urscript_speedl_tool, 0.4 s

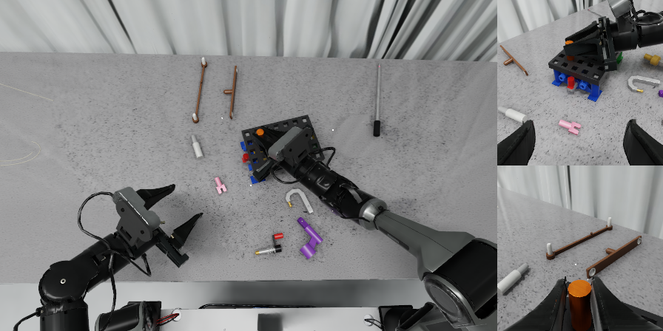R 30 646 333, -68 18 71, 72 -1 69, 16. L -121 580 154, 64 37 67, 71 5 -70, 68. Camera 740, 0 93 37, 100 0 0

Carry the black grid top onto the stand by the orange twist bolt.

speedl(in_tool([0.007, 0.001, -0.005, 0.00, 0.04, 0.01]), a=5) # right
rq_move(185) # right
speedl(in_tool([-0.037, 0.016, 0.000, -0.18, -0.40, 0.45]), a=5) # left
rq_move(80) # left
